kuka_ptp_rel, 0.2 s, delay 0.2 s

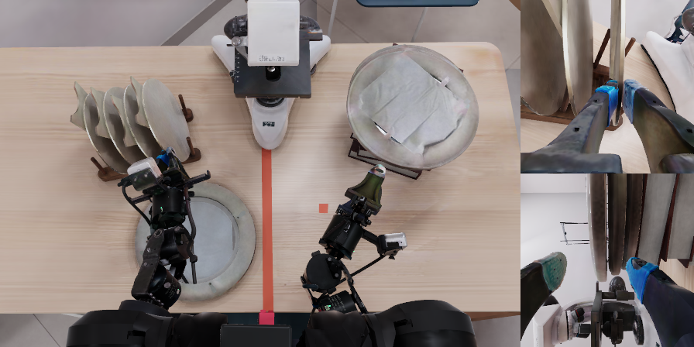R joints -11 2 -18 77 87 27 52, 300 -194 164, 86 -52 1, 1 0 -100, 51. L joints 2 -13 15 74 -40 12 -15, 372 182 119, 97 11 -24, 19 -92 35, 3. Camera 7 3 998, 34 1 -94, -2 -100 -1

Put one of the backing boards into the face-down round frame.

R: GRIP(51.2)
L: PTP_REL {A1 1.50, A2 -2.43, A3 -1.30, A4 8.52, A5 -0.45, A6 3.49, A7 5.78}
L: GRIP(0.0)
